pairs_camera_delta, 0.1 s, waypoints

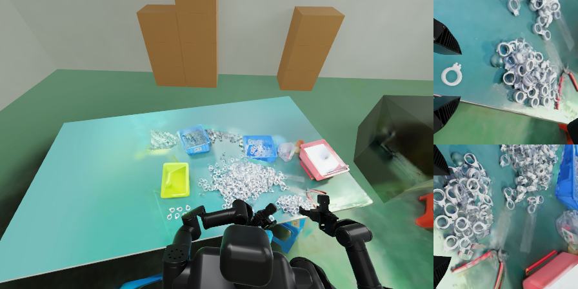R 546 378 1087, -1 -1 100, 100 -2 1, 94. L 340 454 1128, 62 20 76, 49 65 -58, 55. Camera 1196, 0 -66 -75

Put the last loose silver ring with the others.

R: position x=+0 y=+1 z=+0 rotation rx=+0.0 ry=+0.2 rz=+0.1 | L: position x=+10 y=+6 z=+15 rotation rx=+0.4 ry=-0.5 rz=-0.5 grip=+1
